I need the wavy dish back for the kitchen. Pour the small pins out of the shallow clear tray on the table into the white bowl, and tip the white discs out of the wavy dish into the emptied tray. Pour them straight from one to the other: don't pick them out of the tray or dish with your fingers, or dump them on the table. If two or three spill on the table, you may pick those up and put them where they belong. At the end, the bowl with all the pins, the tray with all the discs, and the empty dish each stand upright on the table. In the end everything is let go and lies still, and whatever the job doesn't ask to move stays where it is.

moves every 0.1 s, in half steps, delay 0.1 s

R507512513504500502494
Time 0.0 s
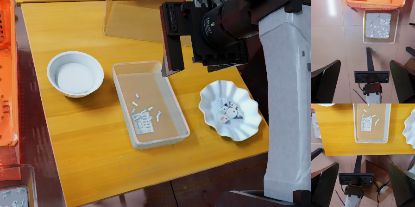C554 R551604339487590541595500531087 L421602296487589544595499530087

R512524525508500505494
R520540542513500509486
R523542554525498512490
R516522548527494513494
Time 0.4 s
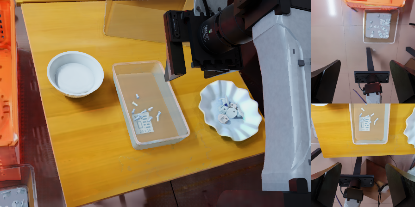C554 R554612342487591538596502528074 L421602296487589544595499530087

R511518553533492513490
R510520561535492513490
R511524555531492511493
R513528559533492511488
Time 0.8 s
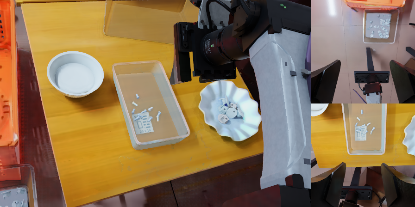C554 R558621347483588544596505528062 L421602296487589544595499530087

R514532564535492511489
R514532562535492511493
R514532564537492511488
R514530568539492512489
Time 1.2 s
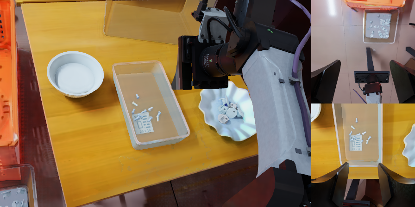C554 R561632353479584550596508528048 L421602296487589544595499530087

R512532565537492511493
R512534567539492512493
R512536567539492512494
R510538563535492511500
